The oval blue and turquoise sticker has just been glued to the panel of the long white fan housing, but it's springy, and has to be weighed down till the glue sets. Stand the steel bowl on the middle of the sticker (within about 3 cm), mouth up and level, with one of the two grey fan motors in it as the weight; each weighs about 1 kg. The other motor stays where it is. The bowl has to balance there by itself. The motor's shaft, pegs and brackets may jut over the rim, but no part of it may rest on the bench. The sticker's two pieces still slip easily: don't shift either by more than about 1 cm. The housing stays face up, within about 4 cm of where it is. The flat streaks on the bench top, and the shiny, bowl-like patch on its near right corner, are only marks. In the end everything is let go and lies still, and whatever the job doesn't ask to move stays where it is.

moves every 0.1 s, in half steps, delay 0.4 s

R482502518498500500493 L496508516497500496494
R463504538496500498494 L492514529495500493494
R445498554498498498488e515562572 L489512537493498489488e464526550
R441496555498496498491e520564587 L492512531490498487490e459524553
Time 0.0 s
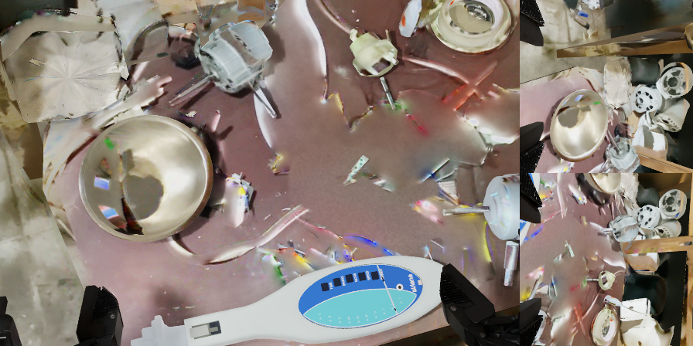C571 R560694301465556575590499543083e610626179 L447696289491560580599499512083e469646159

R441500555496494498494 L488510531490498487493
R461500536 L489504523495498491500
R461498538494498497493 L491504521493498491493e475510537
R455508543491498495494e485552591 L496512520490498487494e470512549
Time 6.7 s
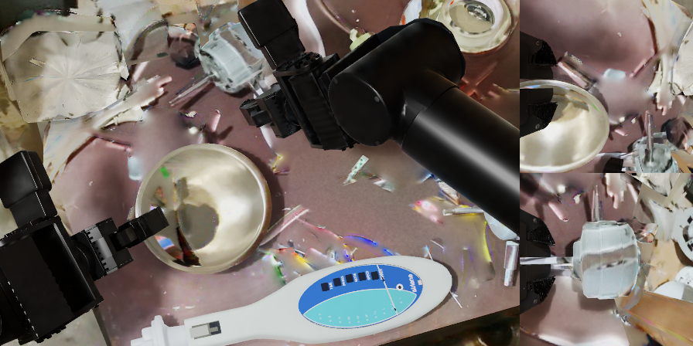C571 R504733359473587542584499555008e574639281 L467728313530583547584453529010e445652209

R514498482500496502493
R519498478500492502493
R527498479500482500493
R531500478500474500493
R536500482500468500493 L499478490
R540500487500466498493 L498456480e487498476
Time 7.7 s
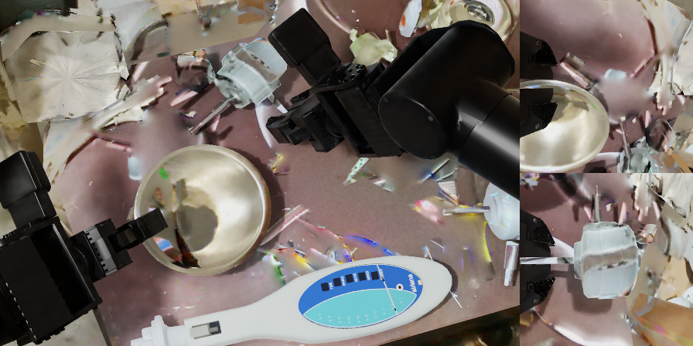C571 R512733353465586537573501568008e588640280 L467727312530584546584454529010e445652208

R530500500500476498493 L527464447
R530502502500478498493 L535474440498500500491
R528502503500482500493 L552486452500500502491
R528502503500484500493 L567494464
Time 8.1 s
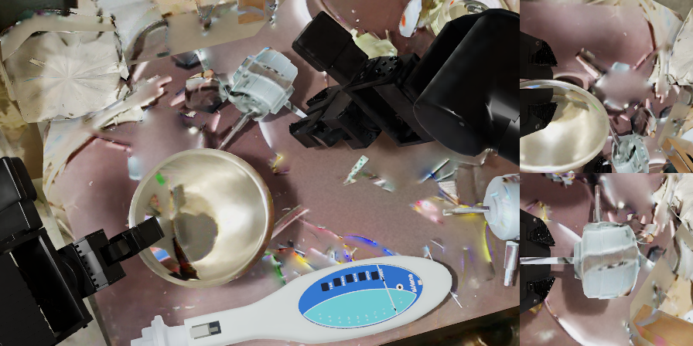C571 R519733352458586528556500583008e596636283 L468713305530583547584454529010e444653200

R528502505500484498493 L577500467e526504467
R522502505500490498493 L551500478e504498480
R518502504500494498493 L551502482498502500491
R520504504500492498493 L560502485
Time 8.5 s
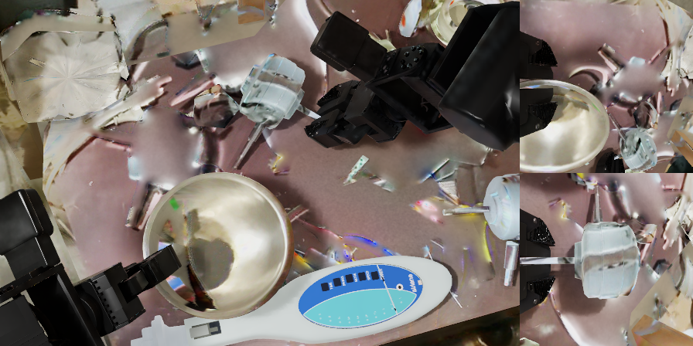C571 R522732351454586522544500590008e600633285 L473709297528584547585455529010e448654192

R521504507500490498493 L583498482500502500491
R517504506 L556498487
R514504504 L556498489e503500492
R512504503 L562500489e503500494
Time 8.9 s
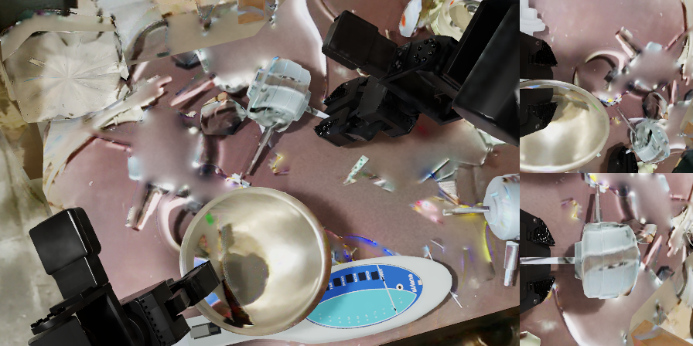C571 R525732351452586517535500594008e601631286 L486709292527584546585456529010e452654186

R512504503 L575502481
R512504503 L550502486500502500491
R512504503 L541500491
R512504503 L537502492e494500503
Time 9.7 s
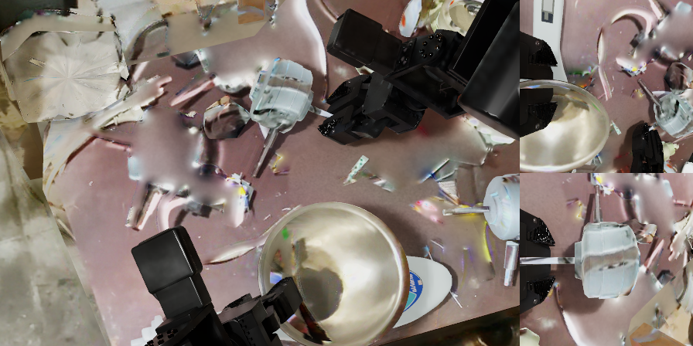C571 R526732352452586515531501595008e601630286 L506709288526585546586457529010e460655183

R504502500 L517508496e487500508
R504502500 L515510494e481498508
R504502500 L513510495
R504502500 L514510498
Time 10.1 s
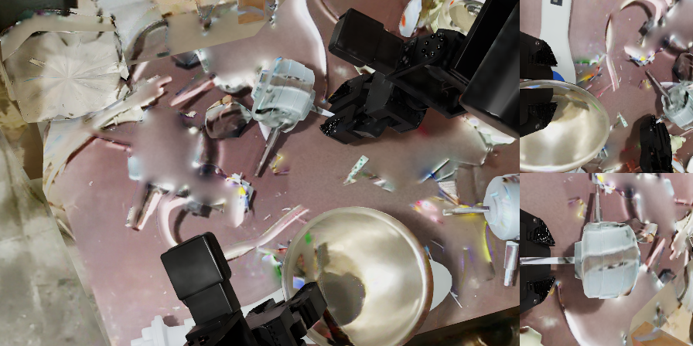C571 R527733352452586515531500595008e602630286 L512709286527584546586457528010e460655183

R504502500 L510506499
R504502500 L506500501e489500509
R504502500 Le487500508
R504502500
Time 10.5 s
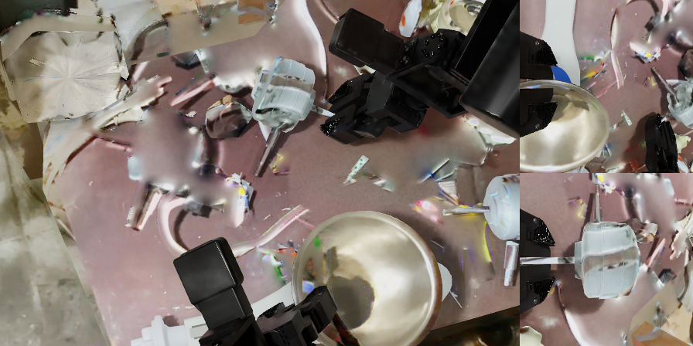C571 R527733352452586516531500595008e602630286 L515711286527584546585457529010e458655184

R504502500
R504502500
R504502500
R504502500
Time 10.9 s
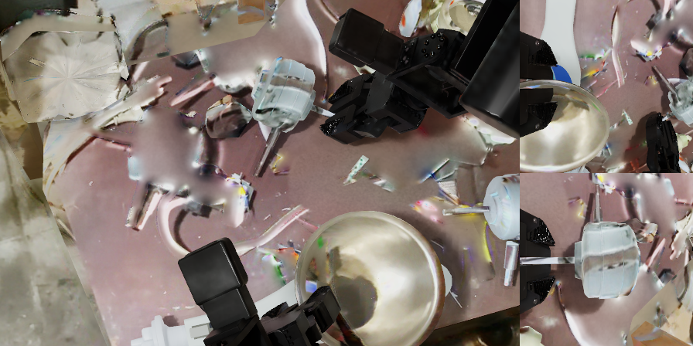C571 R527733352452586516531500595008e602630286 L516712286527584546585457528010e457655185

R504502500
R504502500
R504502500500500500529 L500506498
R504502500500500500529 L500512498
R504490497500500500528 L500518498
R493476491500498502514 L500522498
R495470491500498504510 L500520498
R495468493500498504506 L500516498e487498508
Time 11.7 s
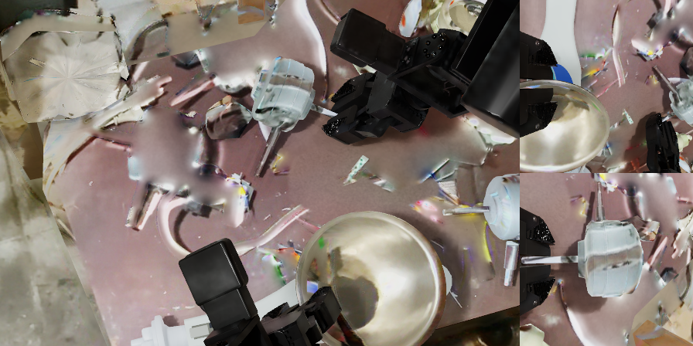C571 R529733353453587516532500595018e602630286 L516712286528584547585456528010e457655185

R493466493502506504508 L500510498e485498508
R489466493501512506506 L500506500
R485466488501522510508 L502502500500500500523
R485468490501530512506 L500500500500500500523
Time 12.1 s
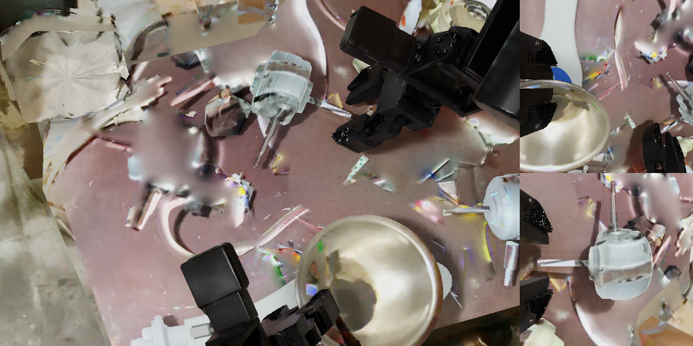C571 R531731352454587516532500595039e605629286 L516716285528584546585456528010e457655185

R483468488500534514508 L497490496500500500520
R483466490502534514506 L495482491500500500509
R481466490502534514508 L486468480
R479468489500536514506 L481458472
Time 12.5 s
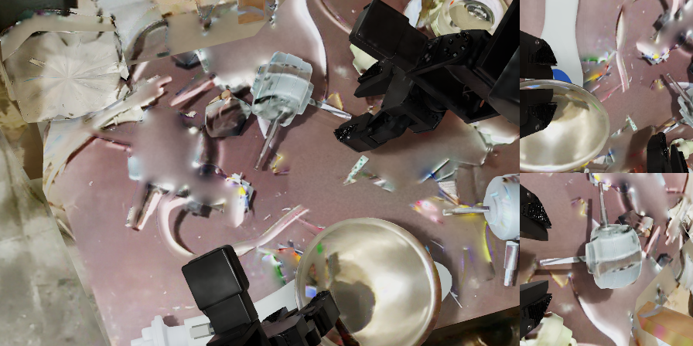C571 R532725351454586523545500590049e611629283 L516717285527584546585457529017e455655185

R477470489501534512508 L463454473
R475472489501530512506e493538459 L446458479
R477478493501520510500e492530467 L451472488
R479478493501522512506 L446480494
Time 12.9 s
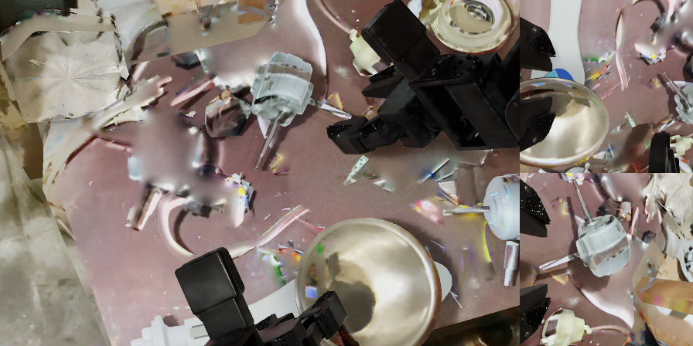C571 R531720350456582536566502575057e615632276 L515712283528584547585456529031e453654183

R478476495503528512500 L438482495
R475480493501522510500 L436488498
R475480493501522510505 L438486499
R478476497503528510500 L434484496
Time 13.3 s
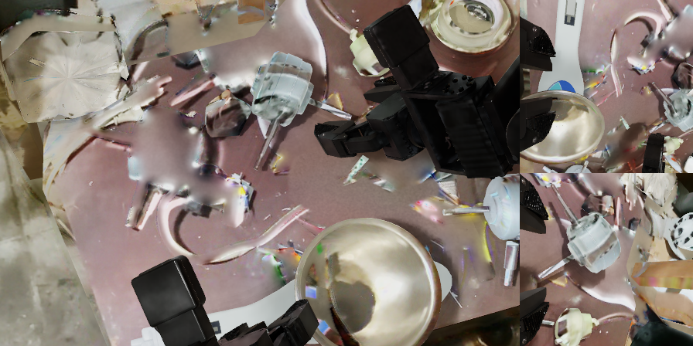C571 R529716349460580545580505560064e614638270 L507704280528584546585456528031e446651180

R477480493501522512500 L438486499
R475482493501522512506 L438486497
R478480499503528510505 L434482494
R473484493501522512500 L438486497
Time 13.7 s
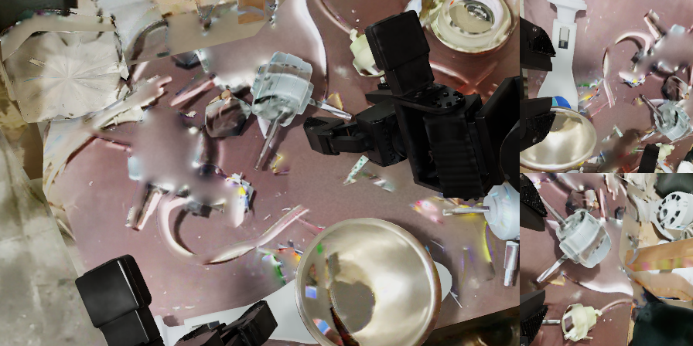C571 R528713348466577554589508545069e612643264 L495701279528584546585456528031e438646178

R473486493501526512506 L440486499
R474482497503534512505 L438484497
R473486493501522510500 L450490498
R476490497501522510500 L458494497
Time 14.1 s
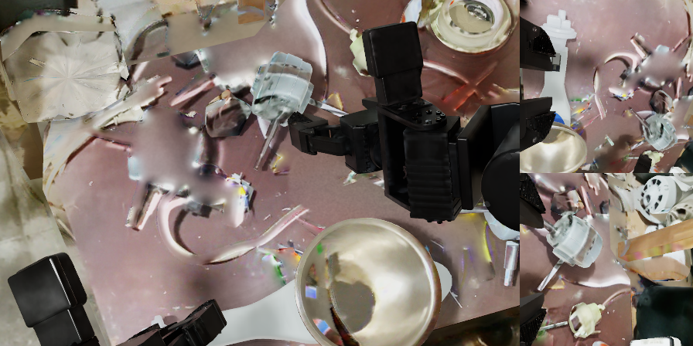C571 R524711347472575560595513529075e607648258 L483697279528584547585456529031e429641176

R477488503503530510500 L462492495
R474494495499522510500 L464494498
R477498493499522510500 L472496497
R476496499503532510500 L474496495
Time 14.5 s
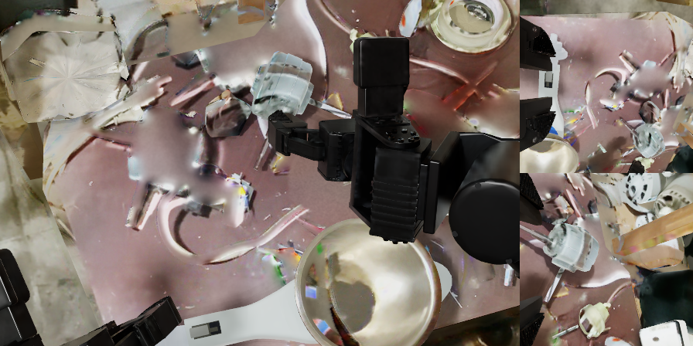C571 R521710345478574564598517514080e601652253 L473695279527584547585456529031e424636175

R476498495501522510500 L480498496
R479502493499518508500e479502506 L490502497
R486500502501524508500e478500513 L498504496
R472498499501520508500 L498502496
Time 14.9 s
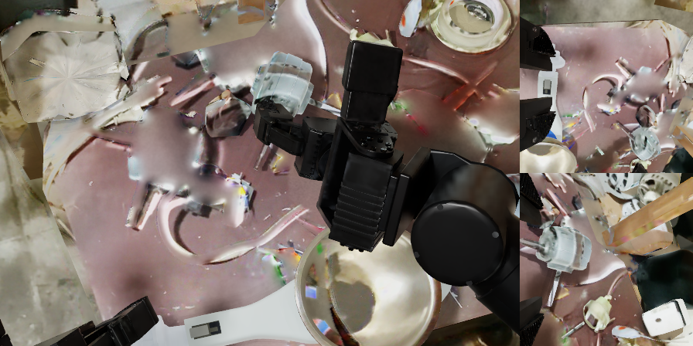C571 R519709346487572568598521496080e593655249 L468693279528584547585456528031e420632174

R480496500501512506500 L498502498
R484496502502508504500
R485498504502508504500e497494524
R480498502499508506500e496494530
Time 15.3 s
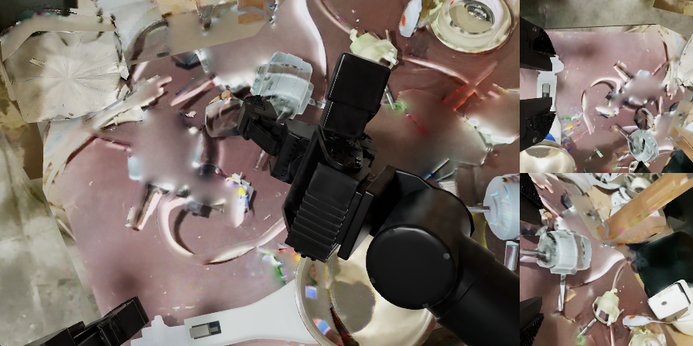C571 R515709345496571570594526478080e586656248 L466692279528584547585456529031e419631174

R483496504502506502500
R486496502
R490496501
R496494503
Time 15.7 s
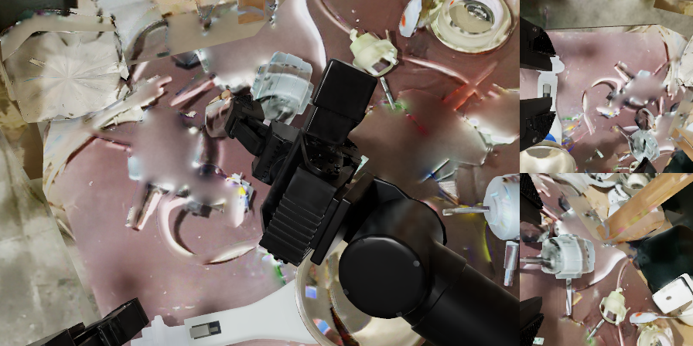C571 R513710345499571570592528472080e582656248 L466693279528584546585456528031e419631174

R496494503e505498509
R496494503
R498496502
hold
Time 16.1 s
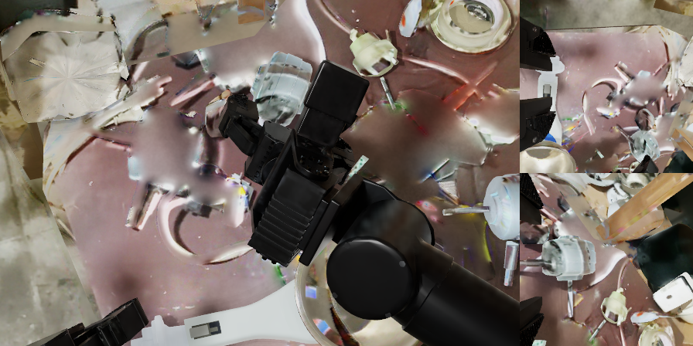C571 R512710345501571570591528470080e581656251 L465693279527584546585456529031e419631174

hold
R497514510496500502500
R496528520490498501500
R496544536484496500500
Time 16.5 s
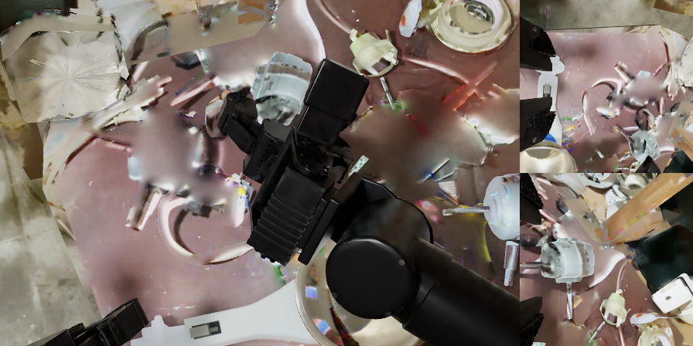C571 R511710345501571571591529470080e581655252 L465693279527584546585456529031e419631174

R496552546480496500500e480476568
R500534534486498498500e491478557
R504528535497500496500
R499536528496500498500
R501538524
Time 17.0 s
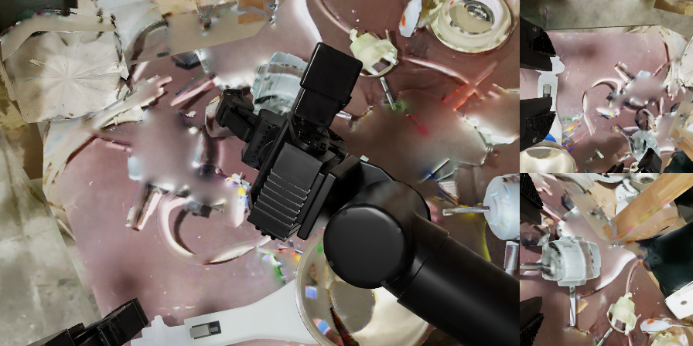C571 R509717349498577564591528469080e579654256 L465693279527584546585456529031e419631174

R502520516e497486528
R503516512e501486526
R502516518
R502518514
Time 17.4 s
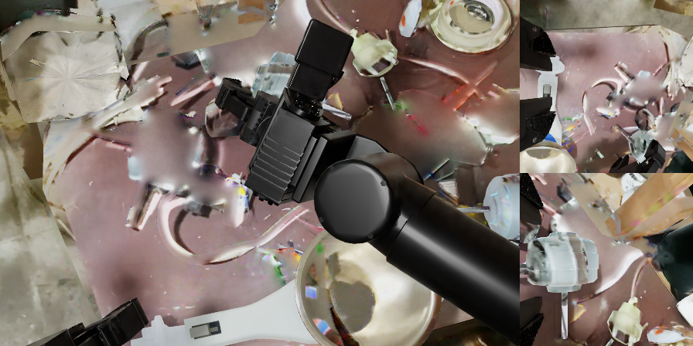C571 R509724355499580560592525469080e575650264 L465693279527584546585456529031e419631174

R503516512
R501512508
R501510508e498490518
R499510510e498488520
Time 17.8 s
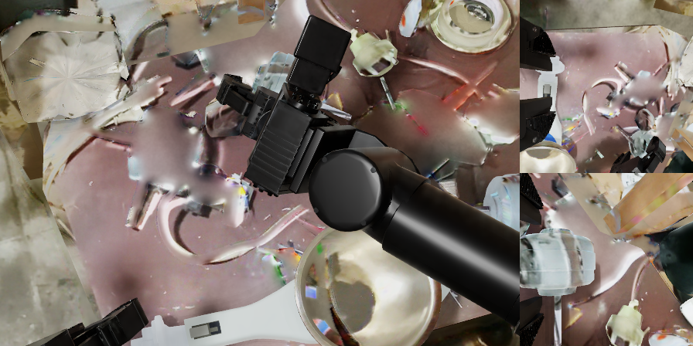C571 R509727358499580559592524468080e574648268 L465693279527584546585456529031e419631174

R502508514
R505510511
R502506504498500500460
R500500502498500500460
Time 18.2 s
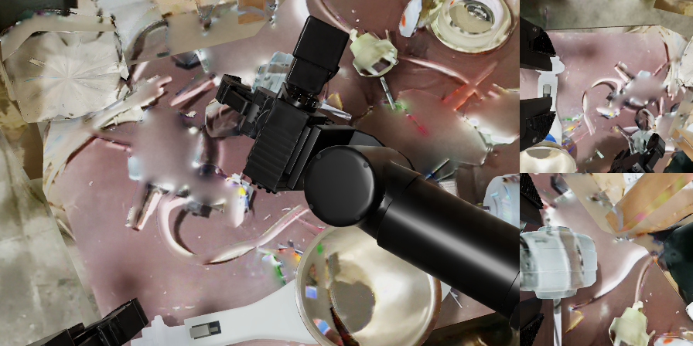C571 R509730359499581559591525468080e572647270 L465693279527584546585456529031e419631174

R500498502500500500460
R502498502500500500460
R502498502500500500460
R500498502502500500460
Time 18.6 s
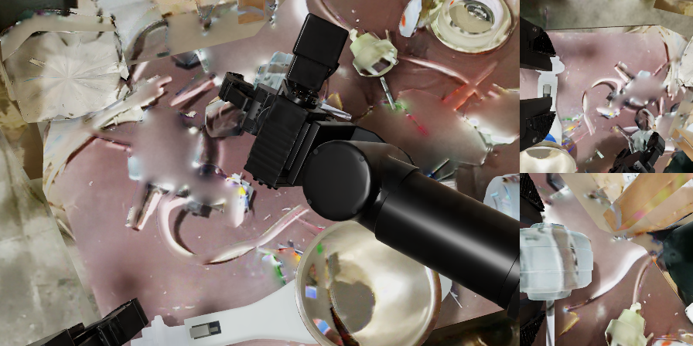C571 R509732361499581559592524468077e571646272 L465693279527584546585456529031e419631174

hold
hold
hold
hold
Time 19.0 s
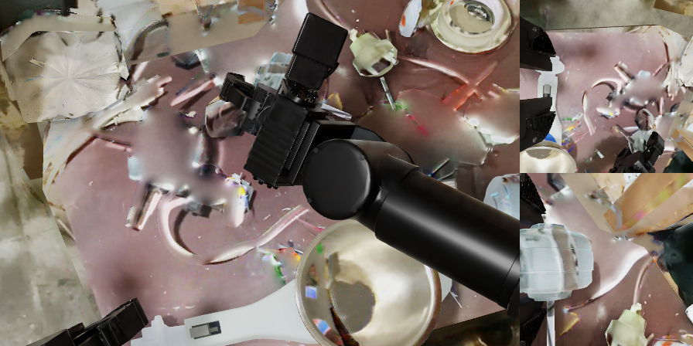C571 R509732361499581559592524468073e571646272 L465693279527584546585456529031e419631174

R500476502498500502490
R500454502
R493414505490500515490
R483386506483502526490
R491374495480502530490
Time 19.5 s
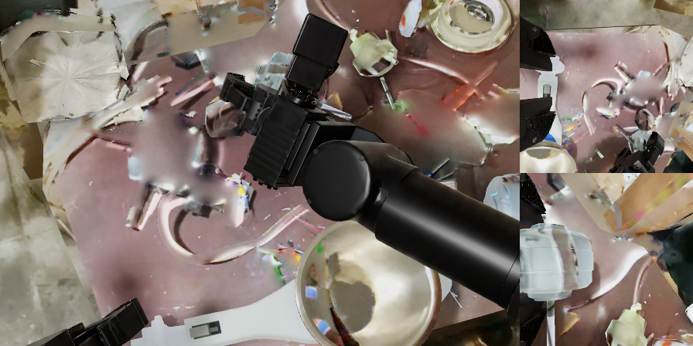C571 R509732361499581559592524468073e571646272 L465693279527584546585456529031e419631174

R498378480478502532490
R507412459479500526490
R512440451481498520490
R511458443482498518490
